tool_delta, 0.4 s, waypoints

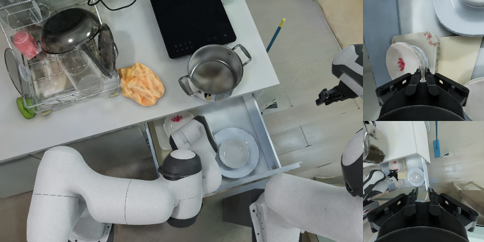R 500 972 370, -25 97 -4, 96 25 13, 30. L 13 1424 340, -16 86 49, 25 52 -82, 10. Camera 1126, 0 96 29, 100 0 0

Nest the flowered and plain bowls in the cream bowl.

R500500500500500500501 L501491468501497495490
